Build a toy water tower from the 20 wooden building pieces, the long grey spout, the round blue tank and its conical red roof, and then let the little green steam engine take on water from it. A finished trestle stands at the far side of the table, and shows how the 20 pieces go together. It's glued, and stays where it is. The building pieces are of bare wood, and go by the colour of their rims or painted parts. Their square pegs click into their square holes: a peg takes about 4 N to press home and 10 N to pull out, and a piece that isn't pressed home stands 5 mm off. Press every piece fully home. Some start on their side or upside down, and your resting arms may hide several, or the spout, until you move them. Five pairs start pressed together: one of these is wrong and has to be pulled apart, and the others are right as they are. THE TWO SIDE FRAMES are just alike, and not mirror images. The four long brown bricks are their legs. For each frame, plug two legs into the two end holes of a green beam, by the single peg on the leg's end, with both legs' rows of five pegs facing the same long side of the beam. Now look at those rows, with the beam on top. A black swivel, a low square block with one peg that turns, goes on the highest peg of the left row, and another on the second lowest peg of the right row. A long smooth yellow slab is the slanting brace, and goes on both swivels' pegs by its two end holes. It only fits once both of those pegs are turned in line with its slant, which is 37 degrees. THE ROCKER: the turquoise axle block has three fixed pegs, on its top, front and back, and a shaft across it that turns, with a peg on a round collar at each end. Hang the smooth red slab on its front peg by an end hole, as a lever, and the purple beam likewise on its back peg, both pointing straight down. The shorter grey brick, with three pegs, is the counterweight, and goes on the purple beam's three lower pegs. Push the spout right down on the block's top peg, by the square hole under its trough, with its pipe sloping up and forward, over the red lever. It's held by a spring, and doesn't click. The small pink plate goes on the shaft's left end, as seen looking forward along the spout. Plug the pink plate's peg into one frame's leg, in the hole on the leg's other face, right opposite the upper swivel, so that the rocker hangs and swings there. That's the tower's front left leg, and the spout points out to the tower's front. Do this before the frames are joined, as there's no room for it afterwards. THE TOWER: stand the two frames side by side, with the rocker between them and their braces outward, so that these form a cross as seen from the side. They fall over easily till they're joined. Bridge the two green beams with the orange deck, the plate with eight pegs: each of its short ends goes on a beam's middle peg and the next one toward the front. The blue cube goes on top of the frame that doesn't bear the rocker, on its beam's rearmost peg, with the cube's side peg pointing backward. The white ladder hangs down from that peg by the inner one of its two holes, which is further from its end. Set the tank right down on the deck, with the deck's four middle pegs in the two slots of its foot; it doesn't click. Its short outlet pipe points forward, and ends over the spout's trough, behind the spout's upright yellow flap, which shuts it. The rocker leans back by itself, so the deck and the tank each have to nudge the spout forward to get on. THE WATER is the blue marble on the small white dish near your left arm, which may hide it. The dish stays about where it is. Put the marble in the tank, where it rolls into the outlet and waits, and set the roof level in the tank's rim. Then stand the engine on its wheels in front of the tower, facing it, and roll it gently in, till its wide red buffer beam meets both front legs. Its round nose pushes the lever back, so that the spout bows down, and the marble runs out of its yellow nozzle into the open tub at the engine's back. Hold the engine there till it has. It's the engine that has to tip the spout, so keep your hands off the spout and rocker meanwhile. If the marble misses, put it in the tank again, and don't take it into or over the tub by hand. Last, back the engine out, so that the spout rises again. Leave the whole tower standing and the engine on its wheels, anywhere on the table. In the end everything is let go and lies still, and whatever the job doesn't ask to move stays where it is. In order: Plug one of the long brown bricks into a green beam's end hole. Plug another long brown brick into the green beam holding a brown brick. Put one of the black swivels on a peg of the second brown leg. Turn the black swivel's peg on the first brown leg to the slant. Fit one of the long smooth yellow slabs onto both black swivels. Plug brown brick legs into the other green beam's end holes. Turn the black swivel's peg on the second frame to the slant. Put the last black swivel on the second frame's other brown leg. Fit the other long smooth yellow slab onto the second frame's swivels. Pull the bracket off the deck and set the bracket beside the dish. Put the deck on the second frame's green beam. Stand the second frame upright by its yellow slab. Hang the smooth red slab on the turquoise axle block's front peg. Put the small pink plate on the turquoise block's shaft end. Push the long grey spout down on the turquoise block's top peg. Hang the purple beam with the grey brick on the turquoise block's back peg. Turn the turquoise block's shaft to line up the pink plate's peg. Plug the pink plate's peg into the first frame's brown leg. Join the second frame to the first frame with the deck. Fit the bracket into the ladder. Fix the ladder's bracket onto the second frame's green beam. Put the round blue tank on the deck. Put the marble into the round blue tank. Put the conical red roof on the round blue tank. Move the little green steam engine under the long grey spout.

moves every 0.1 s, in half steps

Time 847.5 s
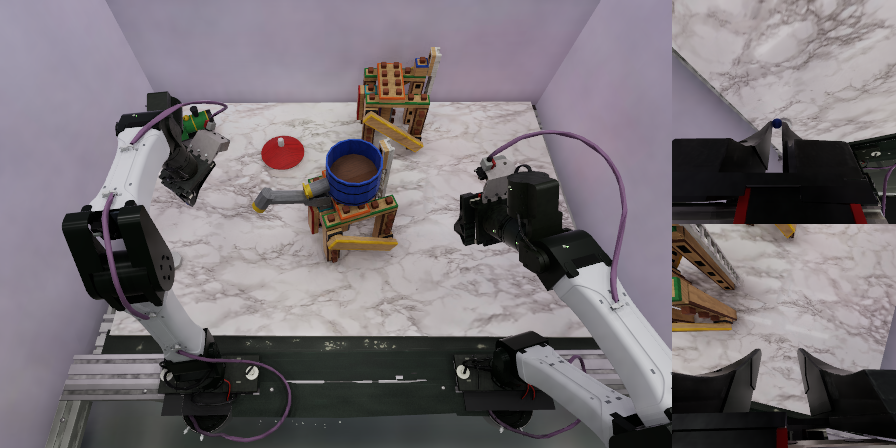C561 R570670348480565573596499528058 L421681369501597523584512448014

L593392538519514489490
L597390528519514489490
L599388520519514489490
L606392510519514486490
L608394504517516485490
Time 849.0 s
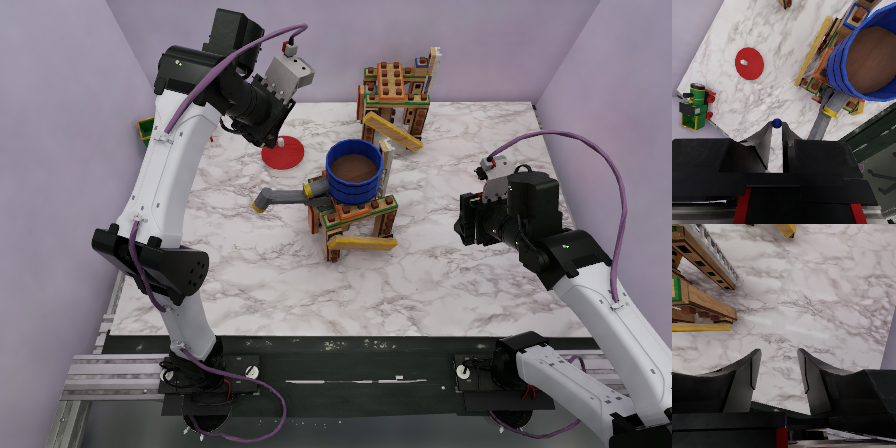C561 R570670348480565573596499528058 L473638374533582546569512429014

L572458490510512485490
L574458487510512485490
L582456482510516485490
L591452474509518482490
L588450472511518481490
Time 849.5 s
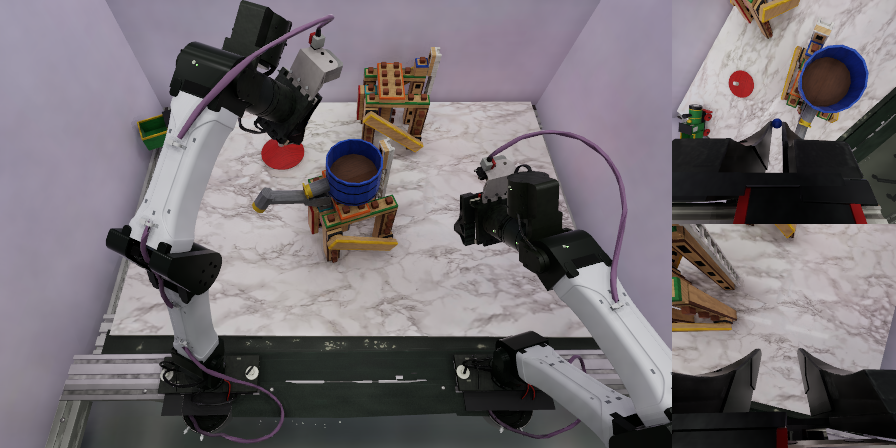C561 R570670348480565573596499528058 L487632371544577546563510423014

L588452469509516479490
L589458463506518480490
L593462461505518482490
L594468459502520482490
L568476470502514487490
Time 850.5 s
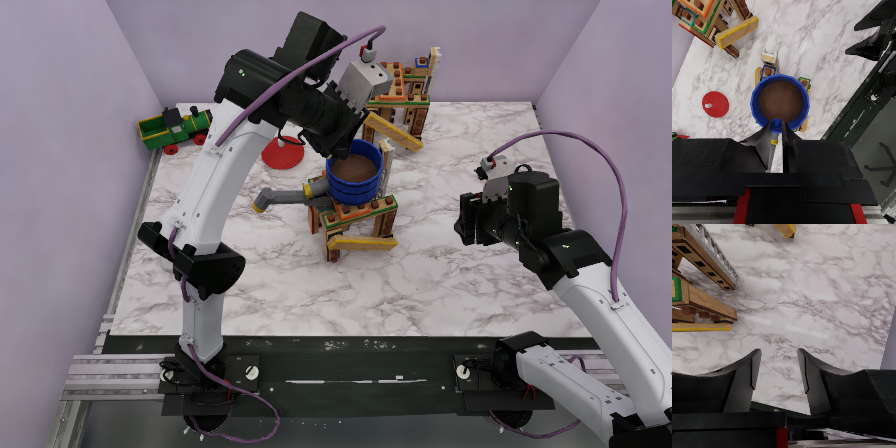C561 R570670348480565573596499528058 L507633362554577534554500416014

L532514509502504497490
L526506508506504494490
L524502507507504493490
L520488506511504491490
L520470506516502487490
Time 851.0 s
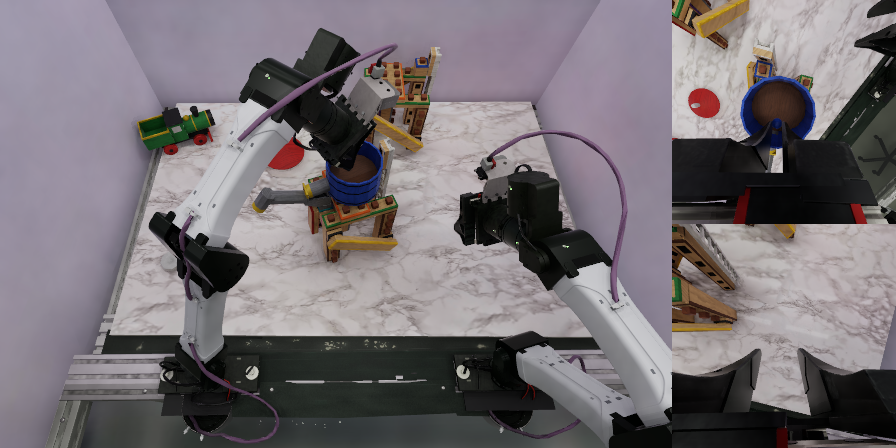C561 R570670348480565573596499528058 L509642364551581529553497415014

L519466503519502486490
L518464502518502488490
L518462502518504488490
L517460504517504489490
L514462504515502488490
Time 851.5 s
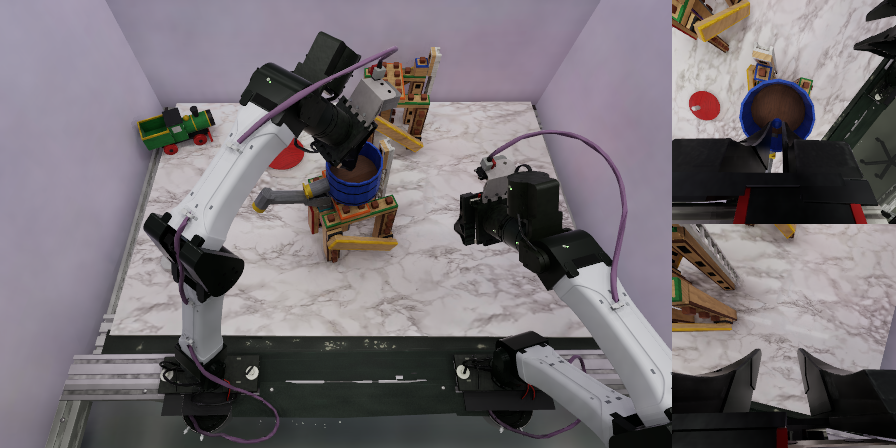C561 R570670348480565573596499528058 L510643364552580530553497415014

L512462501514502490490
L512462501514502490490
L510466499513502492490
L507474500509502494490
L503486502505500496490
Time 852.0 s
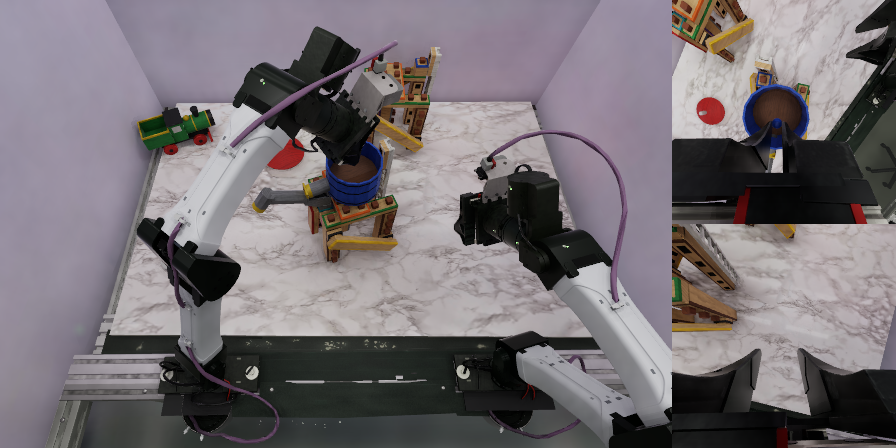C561 R570670348480565573596499528058 L511638364556576534552500415014

hold
L501504503
L499506502
L499506502
L499506502
L497506501
L497506501
L497506501
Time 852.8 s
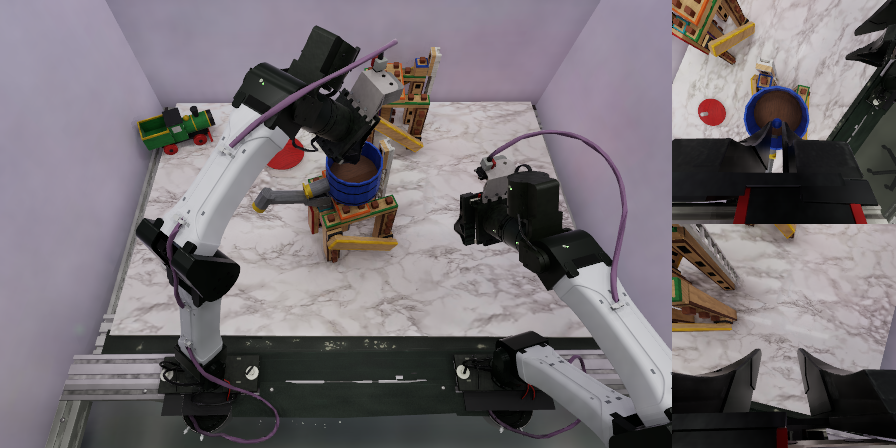C561 R570670348480565573596499528058 L511637364556575535552500415014

L500504500
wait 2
L501508503
L504514505
L506522506
L508520506
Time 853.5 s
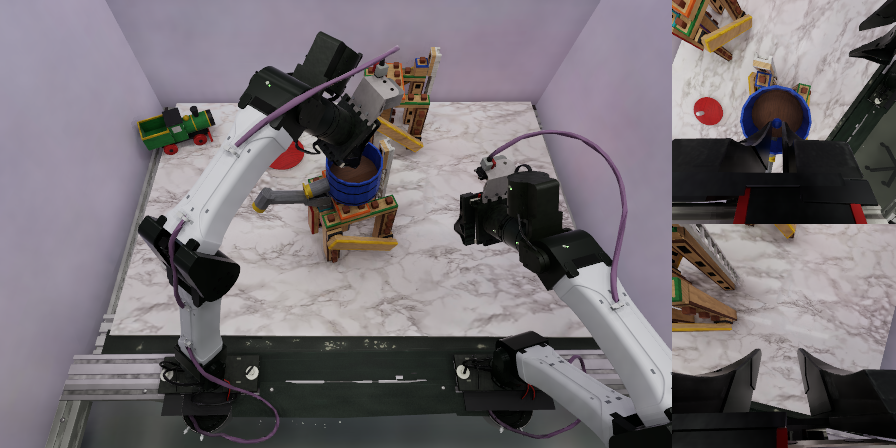C561 R570670348480565573596499528058 L512642364555577532552499415014

L509516508
L511508509505500496490
L512504508506500494490
L512502508506500494490
L511504505506500494490
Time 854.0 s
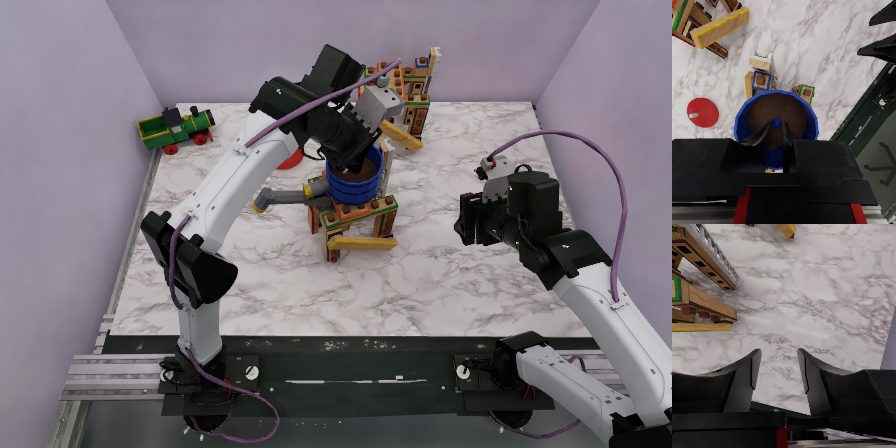C561 R570670348480565573596499528058 L513648366554578532553498415014

L511500505508502496490
L509498504508502496490
L509496504507502497490
L511498502505502496490
L509494501505502496490
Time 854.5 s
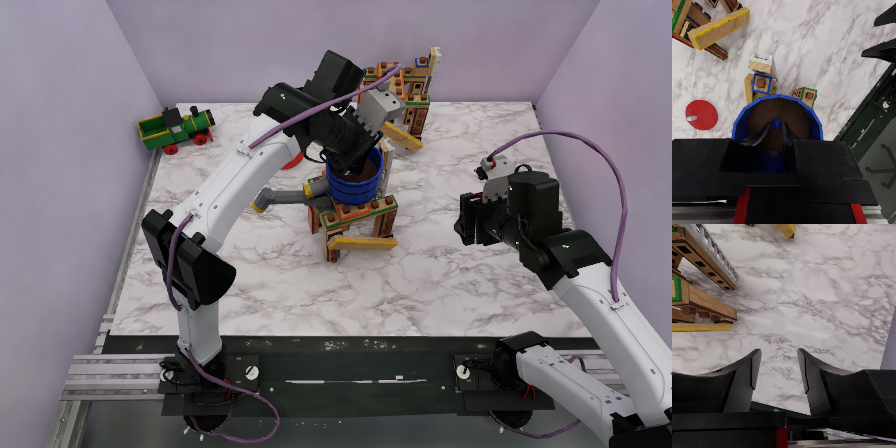C561 R570670348480565573596499528058 L514650367555577532553498415014

L507496500
L507490497
L505488496
L505488496
L503488495
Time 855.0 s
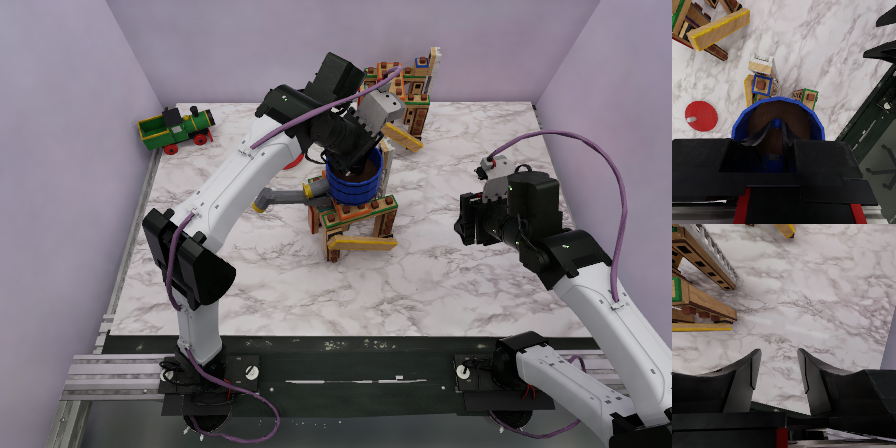C561 R570670348480565573596499528058 L514651367555577533553498415014

L503488495
L502490497
L502494497
hold
hold
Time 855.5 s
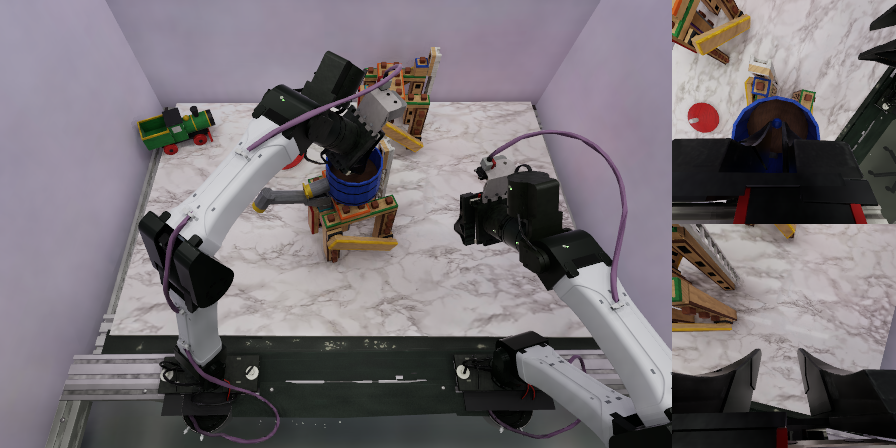C561 R570670348480565573596499528058 L515649367556576533552499415014

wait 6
L500502500499500502514
L500502500499500502514
L500502500499500502513
hold
hold
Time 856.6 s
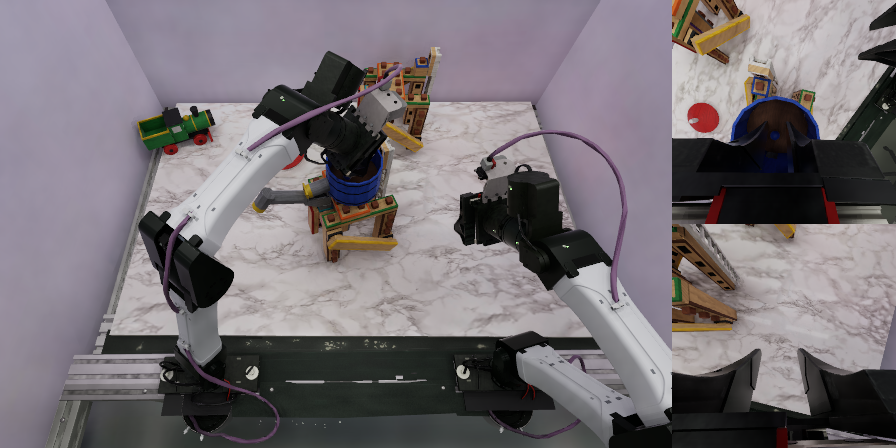C561 R570670348480565573596499528058 L515649367556576533552499415027

hold
hold
hold
hold
L499504502
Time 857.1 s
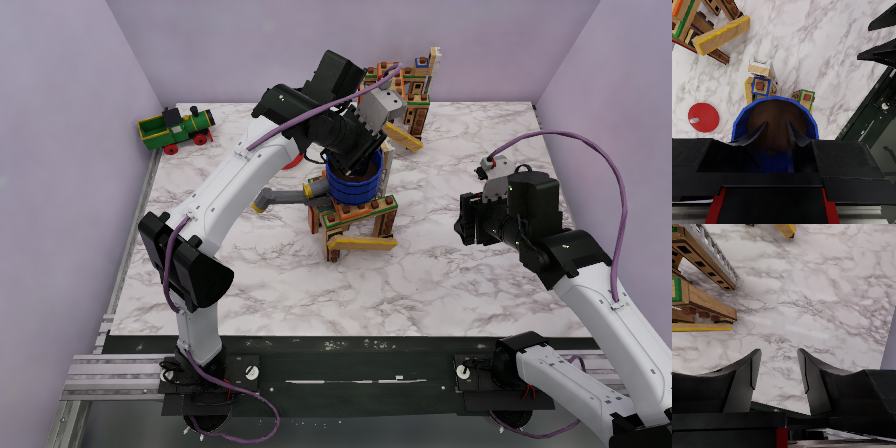C561 R570670348480565573596499528058 L515648366556576533552499415027

L499506502
L499506502
L499504502
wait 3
L497494501
L493488500
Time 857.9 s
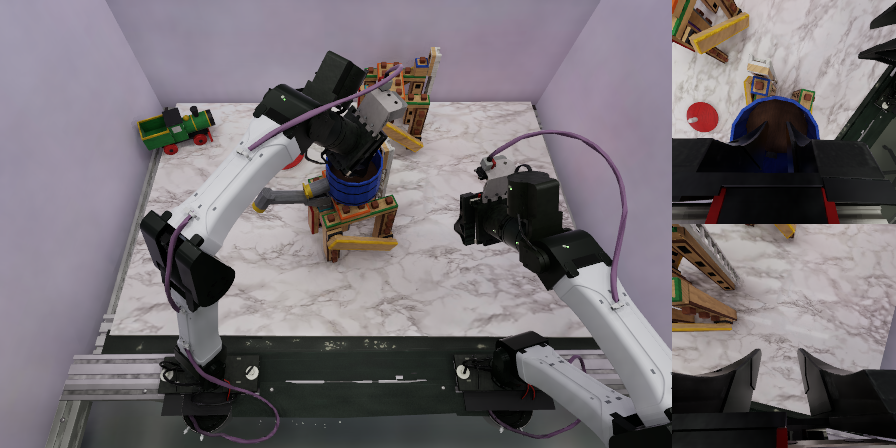C561 R570670348480565573596499528058 L515649366556576533552499415027

L491482499
L489480498
L489482498
L488484497
L488484497
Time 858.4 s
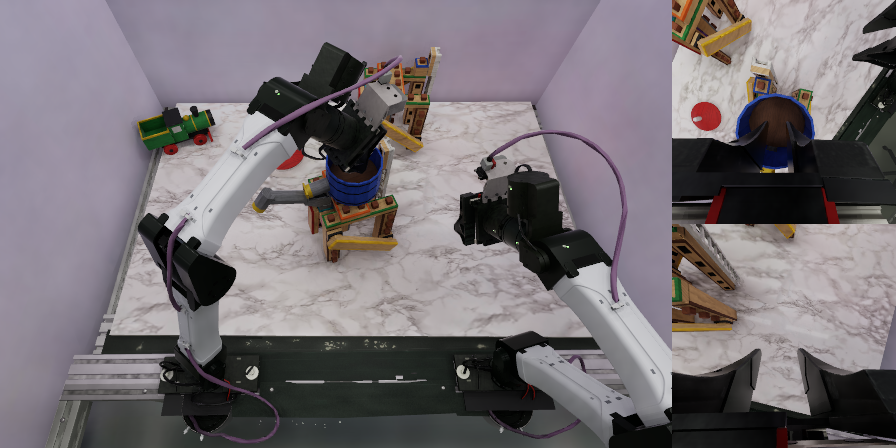C561 R570670348480565573596499528058 L514645366556575534552499415027

L486484496
L486482496
L484482494
L484480494
L483482493
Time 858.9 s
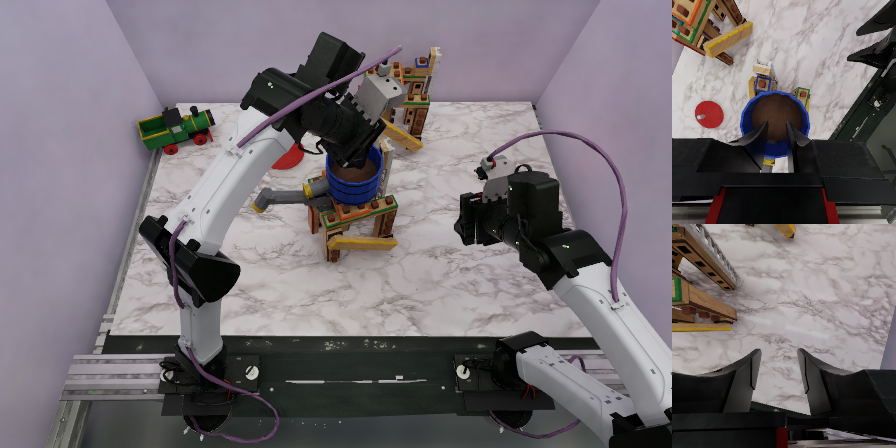C561 R570670348480565573596499528058 L513640365557575534552500414027

L482482495
L482484495
L482486495
L481488497
L479488496
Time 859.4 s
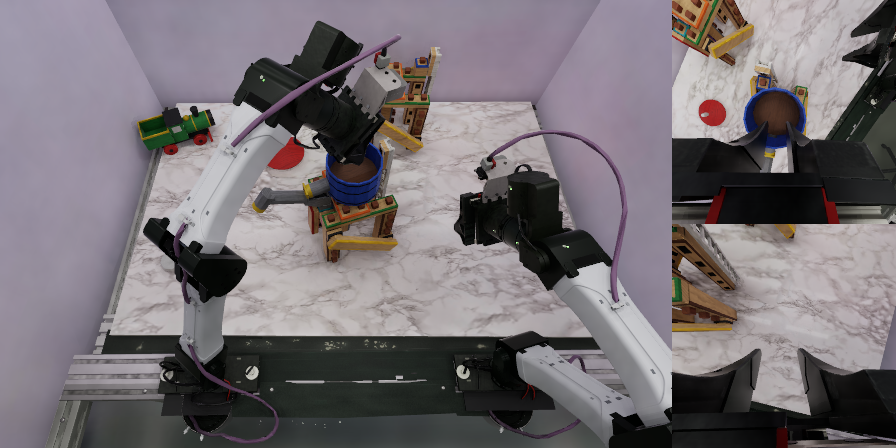C561 R570670348480565573596499528058 L512635363557575534551500414027

L479488498
L481492497
L481494497493500503500
L474494521498492499510
L465488549504484493510
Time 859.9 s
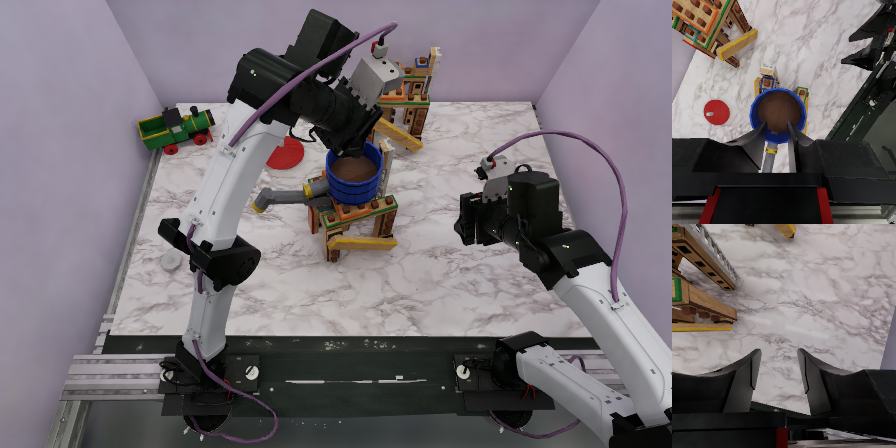C561 R570670348480565573596499528058 L510632365557574536553501415033

L451490566507476493507
L449480581513470487500
L456460577520472484500
L456446581525470481500
L452436583529468478500
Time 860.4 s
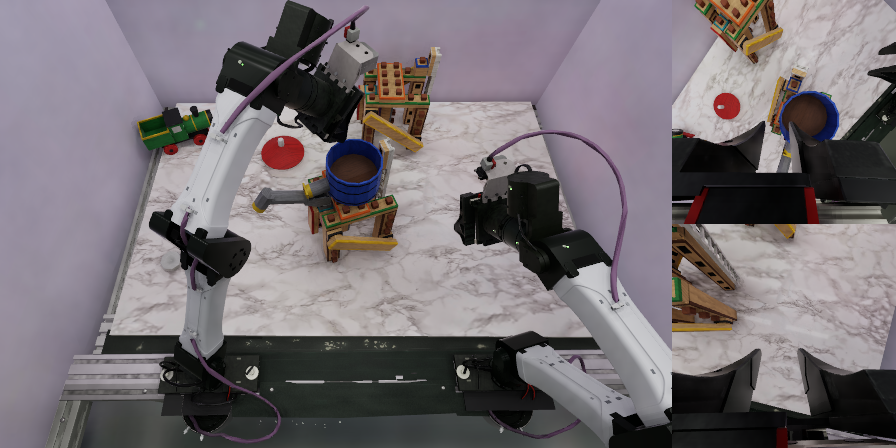C561 R570670348480565573596499528058 L503633378553572546564501423037

L447436587530468479500
L443446589528466480500
L444454592529468481500
L444464592527468482500
L456464569524474485500
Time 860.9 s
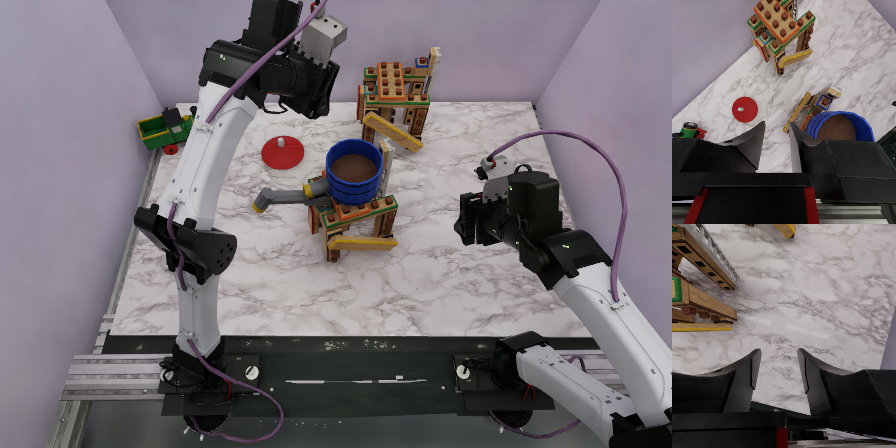C561 R570670348480565573596499528058 L493633393548564560577503436037

L464474569523478487500
L467490567521480487500
L464506572518478488500
L465496561517482489500
L464500558518482491500
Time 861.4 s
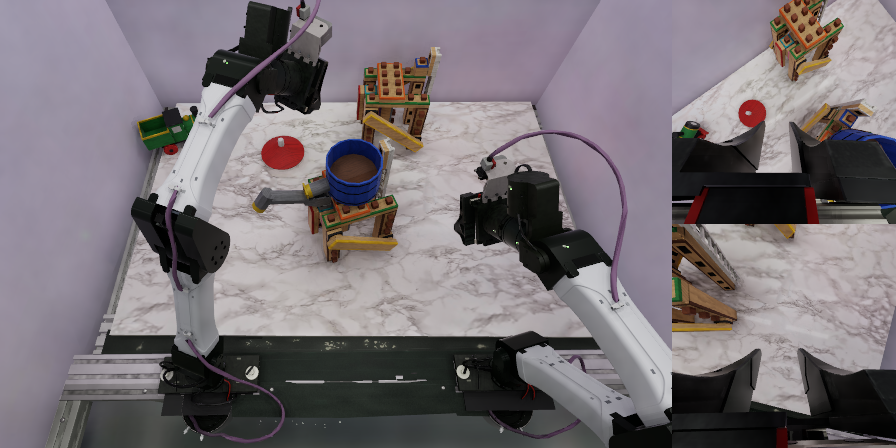C561 R570670348480565573596499528058 L489639403543561567582503443037

L467508557518482491500
L463532559516482491500
L465516549514484493500
L461508548518482491500
L459506547518482491500
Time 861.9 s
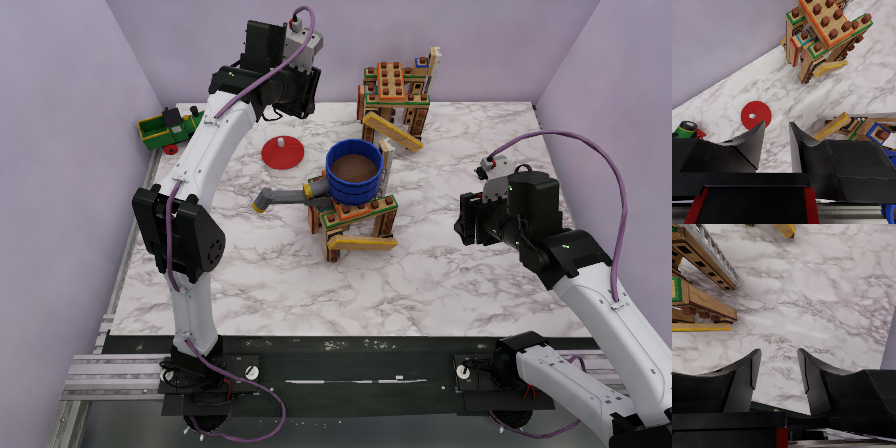C561 R570670348480565573596499528058 L485650410540560569586503448037

L455528547516482491500
L459514540516484491500
L457514536517482492500
L455516535518482491500
L450530532517482492500
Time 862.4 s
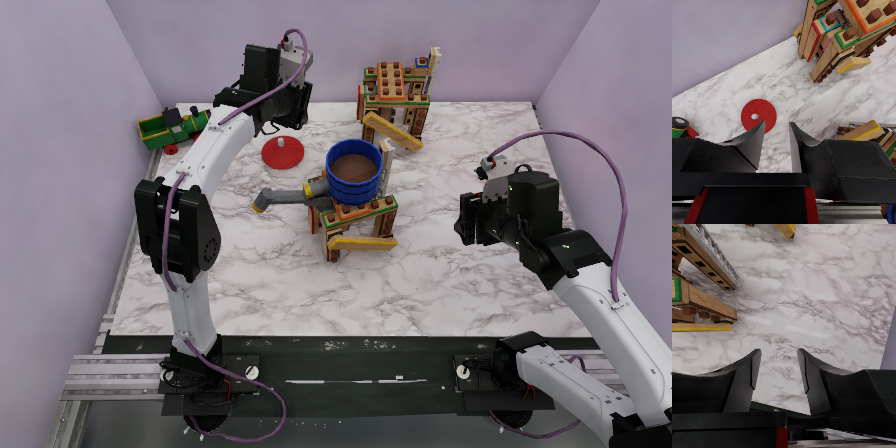C561 R570670348480565573596499528058 L480663415536560571589502454037

L455510528517484492500
L452504526520482492500
L453504524522482493500
L445524518520482492500
L450508517519484493500
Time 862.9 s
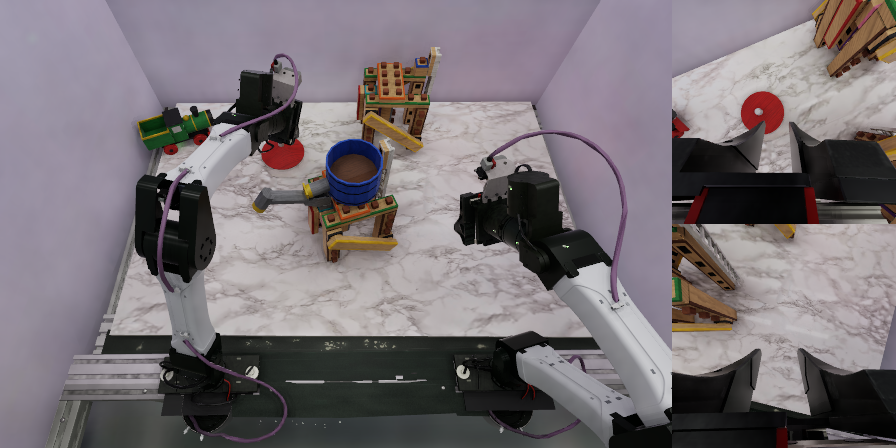C561 R570670348480565573596499528058 L473679416531560573592500461037

L448506516519484493500
L453498517522484493500
L453508510520484492500
L457502507519484493500
L465490517519486493500
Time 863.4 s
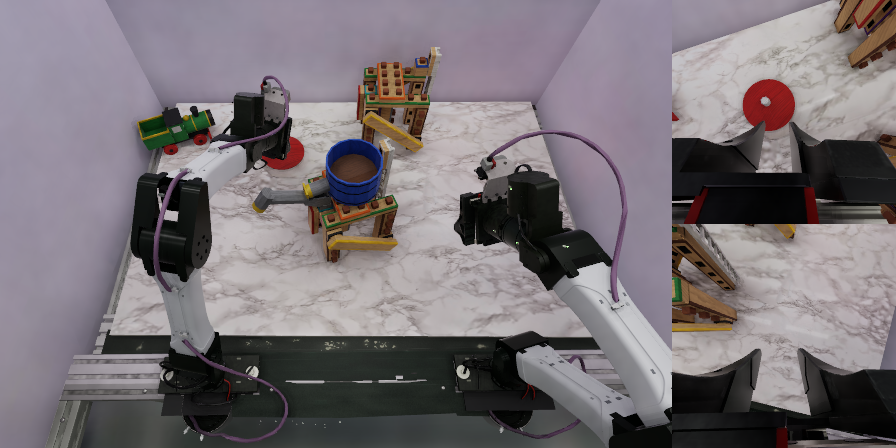C561 R570670348480565573596499528058 L466690415527560576594500467037

L473480526521488494500
L477480528518490495500
L476494522515490496500
L476508518509490497500
L477518513507490497500
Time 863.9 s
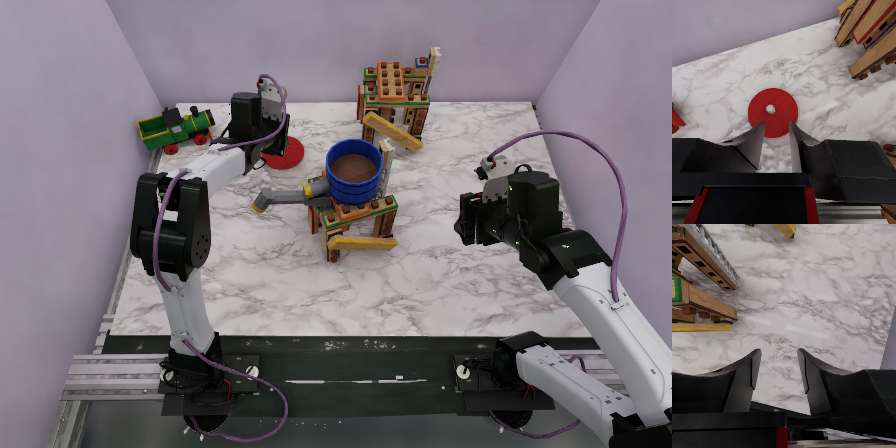C561 R570670348480565573596499528058 L466688418527554580595500468037

L478524512504490498500
L476526511504492498500
L476524511504492498500
L477518509504492498500
L478512507504492498500
